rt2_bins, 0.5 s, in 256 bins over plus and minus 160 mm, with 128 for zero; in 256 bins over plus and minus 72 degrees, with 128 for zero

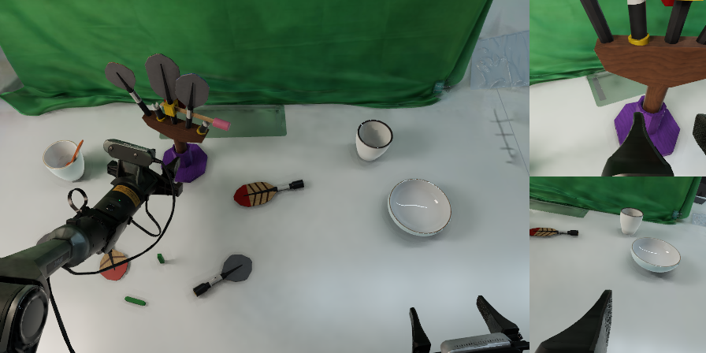R 175 -281 142, 94 7 -32, 12 -98 14, 99. L 479 196 107, 86 -31 -41, -34 -94 -1, 46. Camera 12 15 824, 51 -2 -86, -1 -100 2

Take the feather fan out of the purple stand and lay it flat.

0 128 128 128 128 128 128 0 160 114 120 128 128 128 139
